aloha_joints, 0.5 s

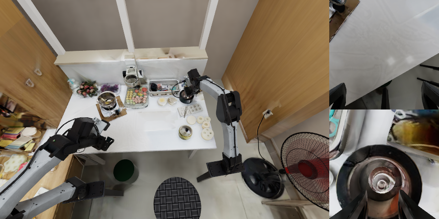R joints 11 130 108 -44 0 -1, 528 -298 71, 40 8 -91, 21 -98 0, 37. L joints -35 61 56 -53 -1 0, 220 246 181, 42 -29 -86, -57 -82 -1, 88. Camera -90 -23 861, 54 -8 -84, -15 -99 0
[-0.618, 1.073, 0.969, -0.928, -0.013, -0.006, 0.89, 0.185, 2.269, 1.889, -0.774, -0.008, -0.017, 0.38]

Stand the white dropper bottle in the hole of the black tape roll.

[-0.618, 1.073, 0.969, -0.928, -0.013, -0.006, 0.90, 0.186, 2.013, 1.754, -0.839, -0.008, -0.016, 0.59]
